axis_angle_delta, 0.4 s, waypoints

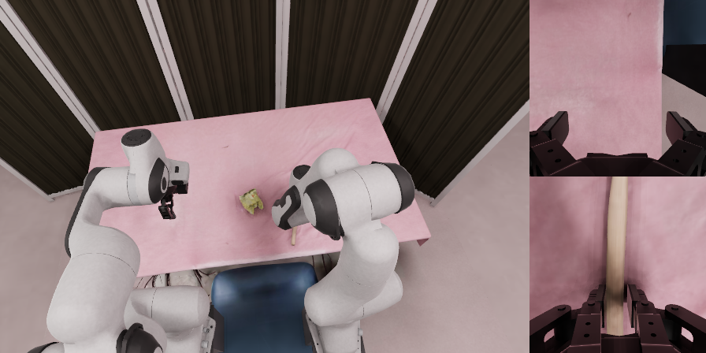R 373 -172 21, -1 0 -100, -27 -96 0, 19. L 322 250 295, -4 0 -100, -100 -1 4, 85. Camera -150 -31 1195, 52 -2 -85, -7 -100 -2

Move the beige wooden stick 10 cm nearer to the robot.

right position: 0.4 0.1 -0.3; rotation: 0.40 -0.34 -0.85 0.4; gripper: 0.0
